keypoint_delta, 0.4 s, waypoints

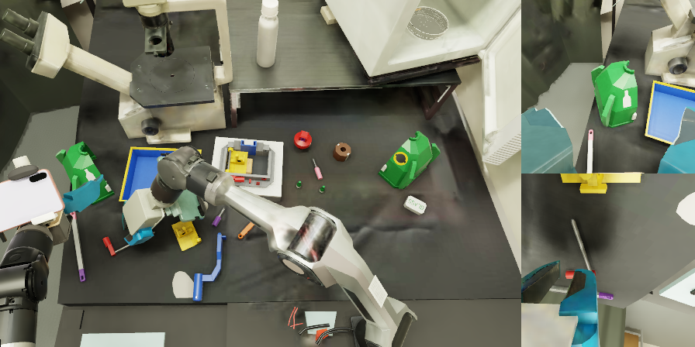R -259 795 247, -45 87 -17, 44 5 -90, 18. L -377 670 304, -26 55 79, 95 1 31, 0. Camera 846, 4 89 46, 100 -5 0

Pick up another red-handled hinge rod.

R492510494500499497507499491 L489500506494505496495505494
